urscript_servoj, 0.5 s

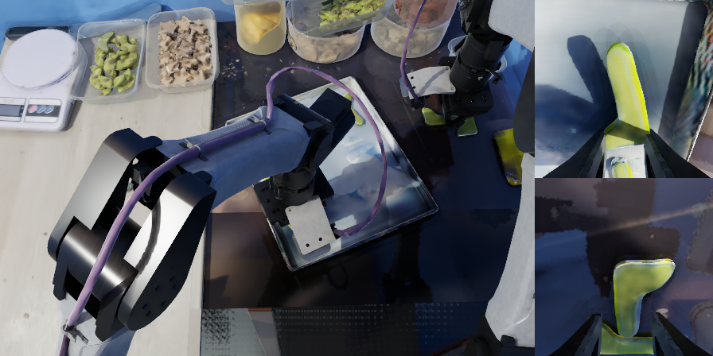R joints -15 132 100 -58 0 -97, 424 -360 12, 0 0 -100, 99 -14 0, 32. L joints -47 129 93 -55 0 117, 285 -56 5, 0 1 -100, -28 96 1, 24. Camera -3 -3 688, 47 -3 -88, -15 -99 -5
servoj([-0.2532, 2.3101, 1.7537, -1.0107, -0.0003, -1.6886]) # right
rq_move(164) # right
servoj([-0.8206, 2.2589, 1.6310, -0.9566, -0.0012, 2.0354]) # left
rq_move(187) # left

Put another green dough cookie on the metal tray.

servoj([-0.2530, 2.3472, 1.7584, -0.9936, 0.0004, -1.6885]) # right
rq_move(161) # right
servoj([-0.8205, 2.2589, 1.6101, -0.9411, -0.0003, 2.0370]) # left
rq_move(216) # left
